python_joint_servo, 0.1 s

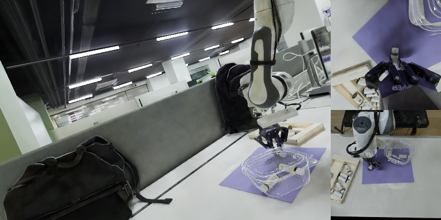R joints -22 36 7 -128 -14 163 33, 513 -114 15, 0 -1 -100, 58 82 -1, 23. Camera 70 576 393, 86 -51 -6, -49 -79 -37
arm.servo_j([-0.377, 0.624, 0.131, -2.235, -0.247, 2.849, 0.571])
arm.gripper.move(0.023)

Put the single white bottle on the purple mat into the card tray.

arm.servo_j([-0.466, 0.479, 0.203, -2.274, -0.214, 2.737, 0.481])
arm.gripper.move(0.000)
